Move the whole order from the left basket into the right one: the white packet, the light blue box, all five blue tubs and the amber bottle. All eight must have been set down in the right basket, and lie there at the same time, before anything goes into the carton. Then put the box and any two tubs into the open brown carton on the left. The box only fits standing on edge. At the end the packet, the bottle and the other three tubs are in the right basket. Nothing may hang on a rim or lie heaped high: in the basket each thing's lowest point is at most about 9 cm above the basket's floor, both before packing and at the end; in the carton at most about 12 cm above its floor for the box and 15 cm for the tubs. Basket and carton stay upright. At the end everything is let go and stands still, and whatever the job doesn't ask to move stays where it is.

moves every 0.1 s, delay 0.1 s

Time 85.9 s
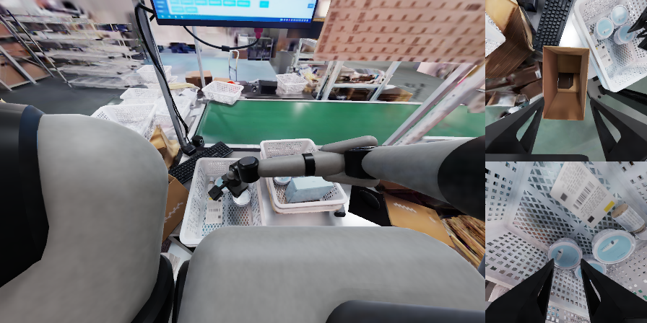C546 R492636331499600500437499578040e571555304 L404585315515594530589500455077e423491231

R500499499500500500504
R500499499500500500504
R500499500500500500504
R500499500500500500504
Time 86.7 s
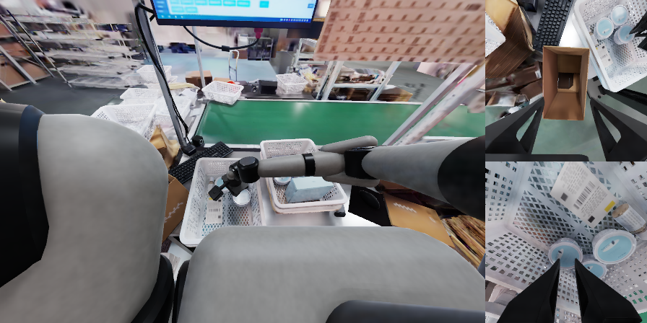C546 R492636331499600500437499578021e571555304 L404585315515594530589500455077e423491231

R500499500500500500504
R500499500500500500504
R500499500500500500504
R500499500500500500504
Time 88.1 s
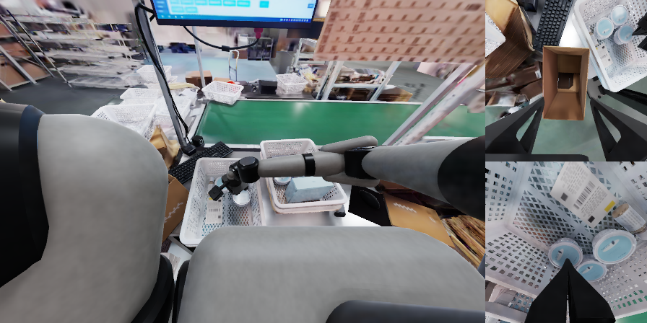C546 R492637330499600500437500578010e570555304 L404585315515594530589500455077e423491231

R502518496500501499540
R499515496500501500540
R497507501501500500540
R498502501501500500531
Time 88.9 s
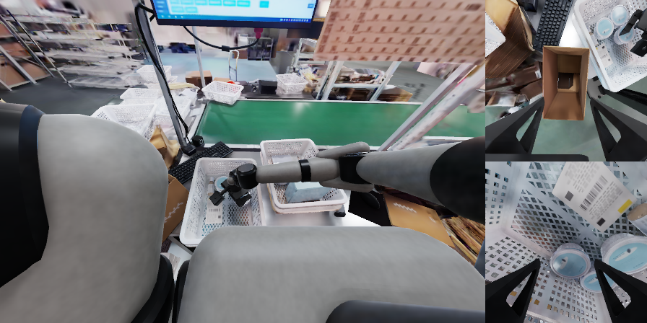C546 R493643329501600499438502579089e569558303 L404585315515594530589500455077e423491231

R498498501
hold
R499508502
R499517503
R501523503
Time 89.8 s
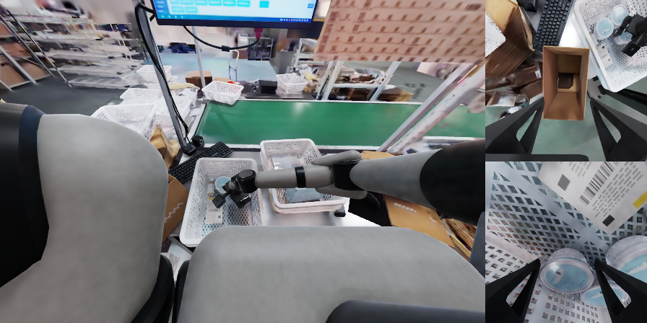C546 R494655331501600501438500579089e567564302 L404585315515594530589500455077e423491231

R499502499
R498499499
hold
hold
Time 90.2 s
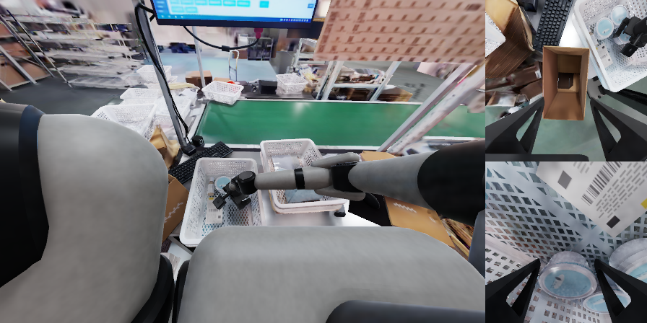C546 R493655331501600501438500579089e567565302 L404585315515594530589500455077e423491231

hold
R500499499500500500494
R500499500500500500494
R500499500499500500488
R500499500500500500488
R501499500500500500494
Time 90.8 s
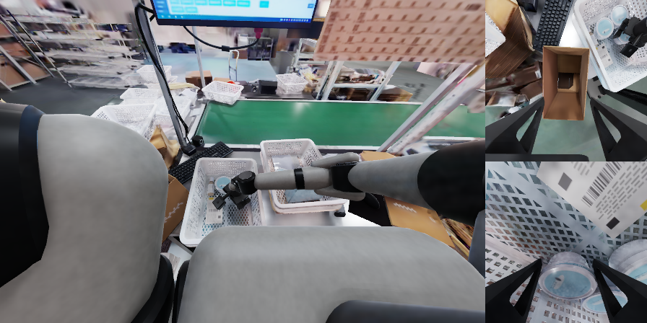C546 R493655331501600500438500578083e567565302 L404585315515594530589500455077e423491231

R501499500500501500494
R501499500500501500494
R500499500500500500504
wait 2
R500490500
R500480501
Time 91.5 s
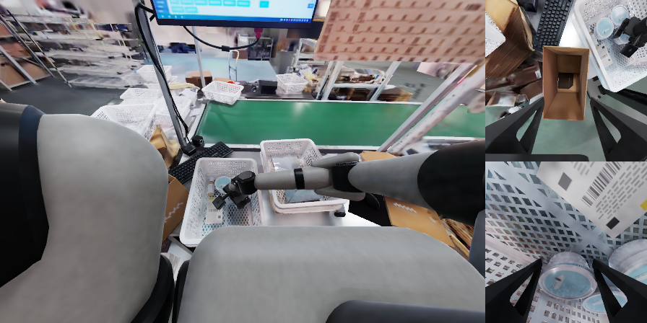C546 R493655331500600501438500578083e567563302 L404585315515594530589500455077e423491231

R499461501
R501448502
R501437503
R502431504
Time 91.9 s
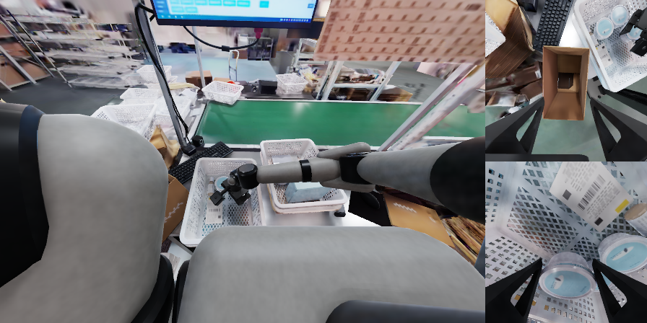C546 R492637330500600500437500578082e571555304 L404585315515594530589500455077e423491231

R504434506501501499500
R507440507501502499500
R517455513501505500500
R525465518501507500500
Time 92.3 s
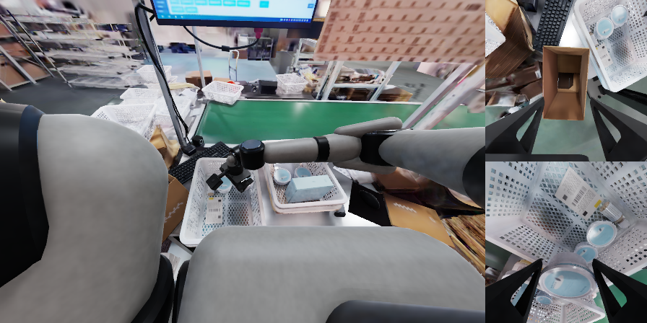C546 R494614332499600502439498579082e576542304 L404585315515594530589500455077e423491231

R540480527501512499500
R547488533502515500500
R554494538502517501500
R555497539502517501500
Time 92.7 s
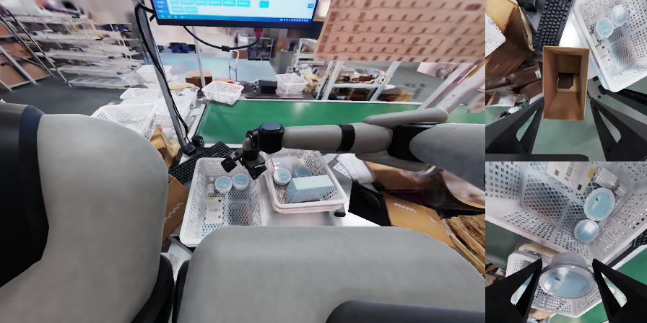C546 R512608344500600504456496590082e586537300 L404585315515594530589500455077e423491231

R555499539502516501500
R556500540502517501500
R556499540503517501500
R556498540503517501500
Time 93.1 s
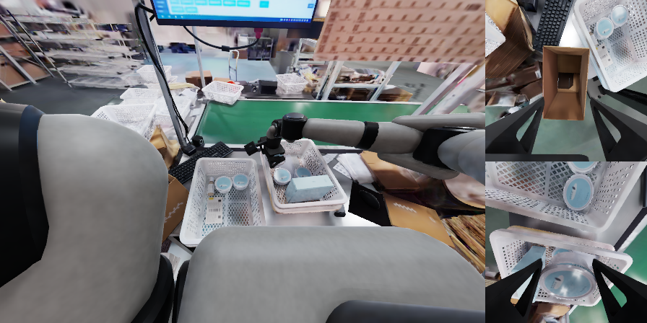C546 R534608360500600508478492597082e594537295 L404585315515594530589500455077e423491231

R555499539502517502500
R555498540502517502500
R553502538502516501500
R550505537503515501500
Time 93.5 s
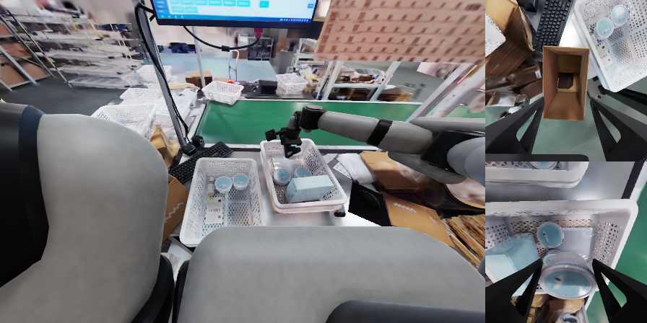C546 R557608376501599511502489599082e596539294 L404585315515594530589500455077e423491231

R541516532502512501500
R529524528502509502500
R516539520501506502500
R509548515501504501500
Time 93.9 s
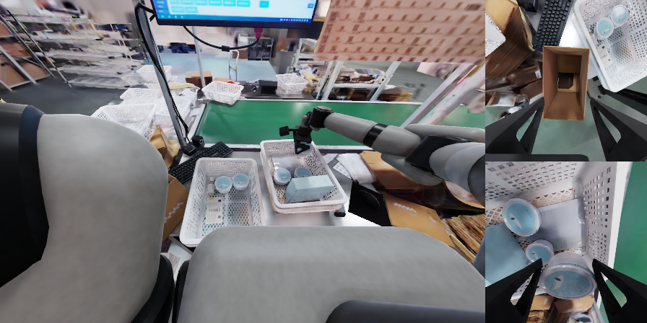C546 R573618387501599514518486597082e593546296 L404585315515594530589500455077e423491231

R500547508
R495540505
R495529505
R497519508
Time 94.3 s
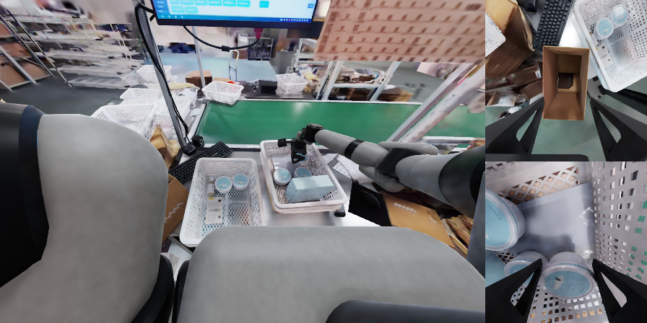C546 R573637388501599512519488597082e587555299 L404585315515594530589500455077e423491231

R498514507
R497513505
R497506503
R498500503
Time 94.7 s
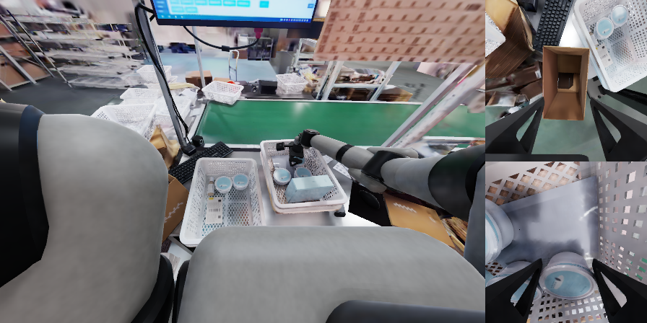C546 R573643390501599513519487597082e584558300 L404585315515594530589500455077e423491231

R499497503
R499497503
R499497502
R499497502
R500498502500500500504
R500498502
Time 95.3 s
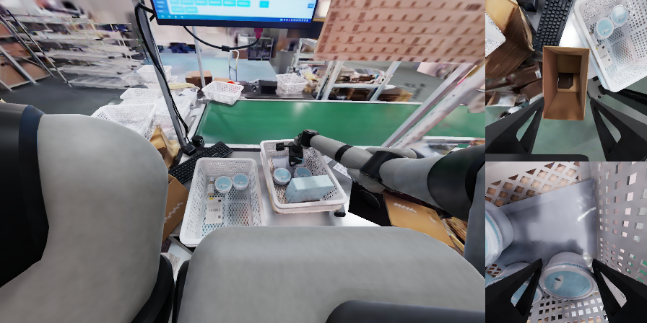C546 R573643390501599513519487597082e583559301 L404585315515594530589500455077e423491231

R499498500
R500498500
hold
hold
R500498500
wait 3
R500499500500500500514
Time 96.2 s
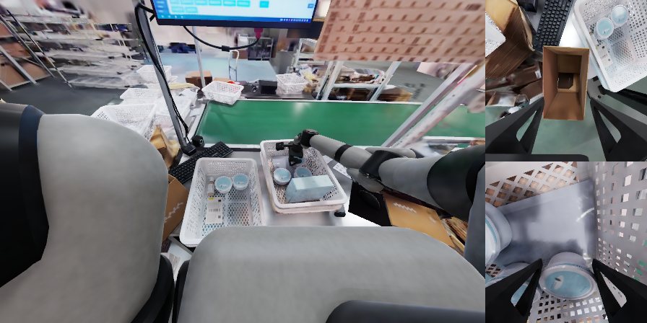C546 R573642391501599513519487597082e583559301 L404585315515594530589500455077e423491231

R500499500500500500508
R500499500500500500507
hold
hold
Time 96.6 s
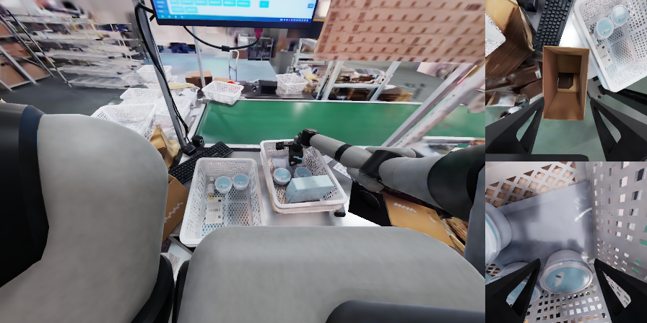C546 R573642391501599514519486597089e583558301 L404585315515594530589500455077e423491231

hold
R498492498
R496482497
R496469498
R499461499
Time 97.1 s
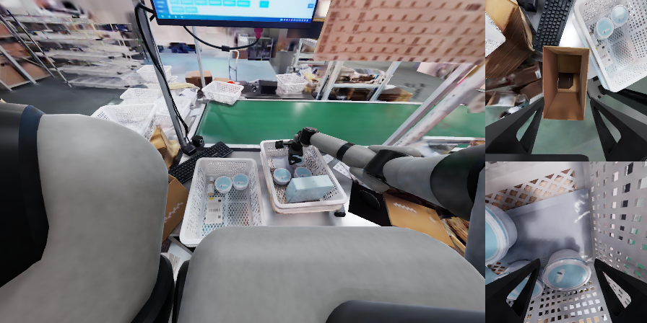C546 R571636390500599514519486597089e586555300 L404585315515594530589500455077e423491231

R501451500
R502444499
R494449496500499500500
R487457494499498499500
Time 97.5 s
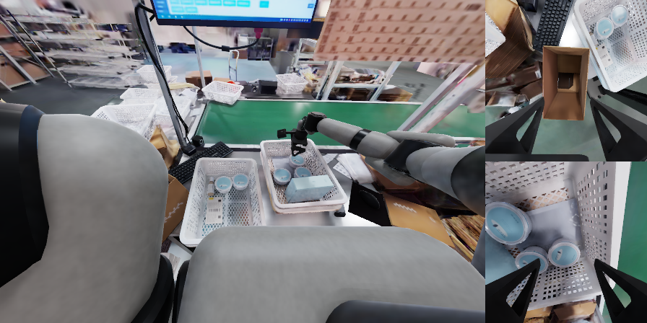C546 R570616390501599515519485597089e590547299 L404585315515594530589500455077e423491231

R470474486498497499500
R457484481497496500500
R444493476496495501500
R440497475496495500500
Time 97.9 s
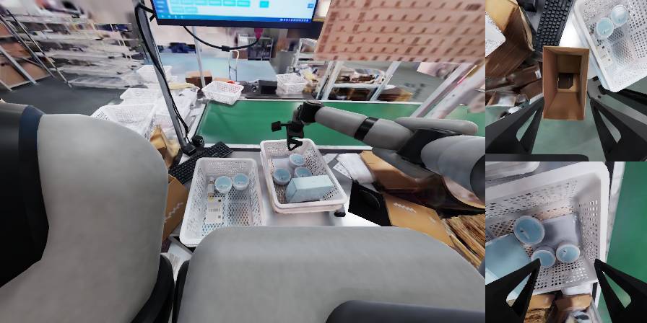C546 R556609384501599512515488598089e589541299 L404585315515594530589500455077e423491231

R434498474497494500500
R432497474497493500500
R434497475497493500500
R434497475497494500500
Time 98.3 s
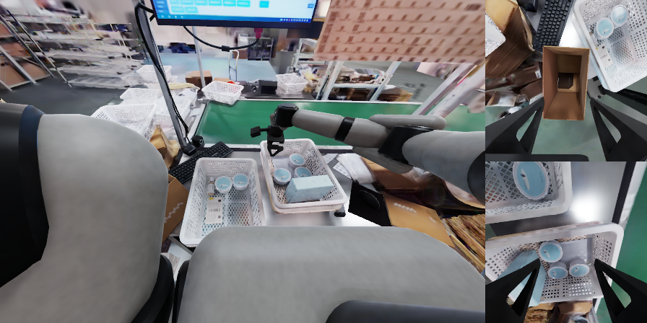C546 R530609374501600507507493599089e580542304 L404585315515594530589500455077e423491231

R434497474497494500500
R434497474497494500500
R439503476497494500500
R444509478497495500500
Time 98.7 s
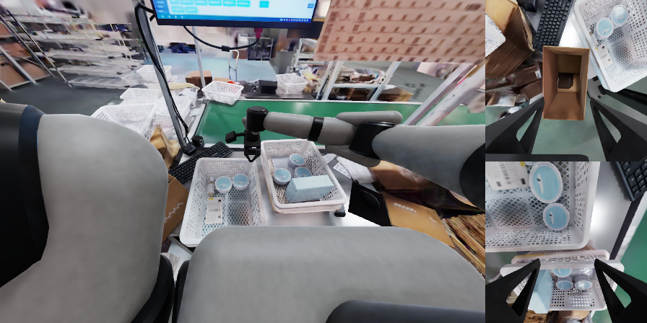C546 R504609364500600503499497600089e567543308 L404585315515594530589500455077e423491231

R456522481497496500500
R465532484498497500500
R480548489
R488555494
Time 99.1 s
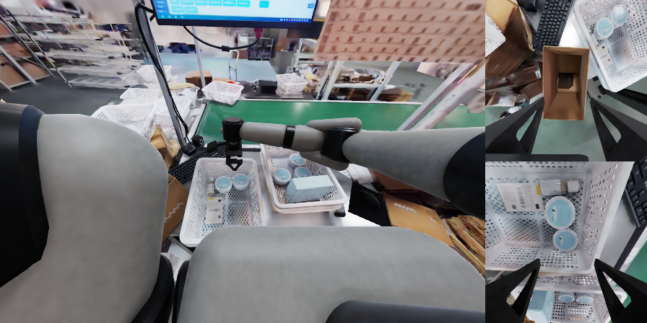C546 R489620359500600501495499600089e555550309 L404585315515594530589500455077e423491231

R495551496e486525494
R498544496e488519494
R497529498
R496519499
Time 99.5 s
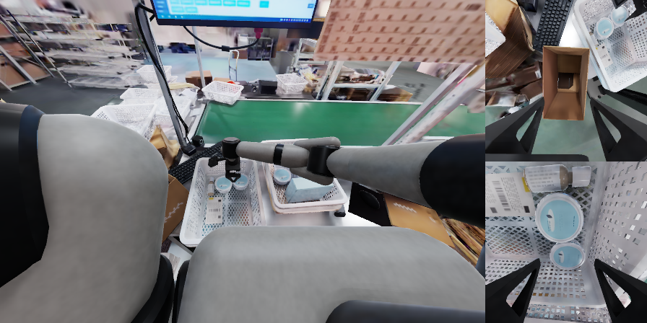C546 R489639358501600500496500600089e550559307 L404585315515594530589500455077e423491231

R497508500
R498503500
hold
R500499502
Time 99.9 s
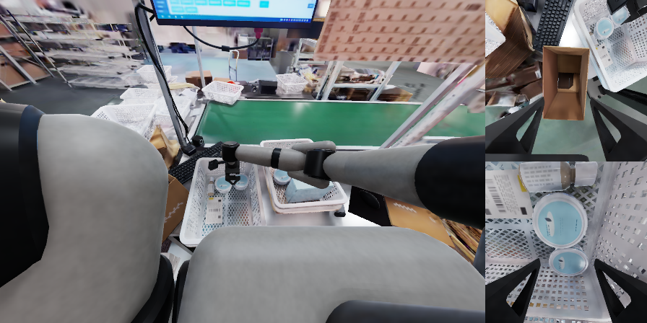C546 R489641358501600500495500600089e549560307 L404585315515594530589500455077e423491231

R499499502
R499499501
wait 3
R501509501499499500500
R502518502
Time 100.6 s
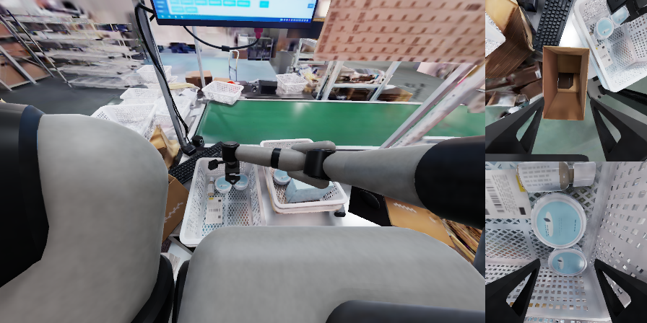C546 R488642358501600500494500600089e548561306 L404585315515594530589500455077e423491231

R504525501
R504525500
R502521499
R502516500
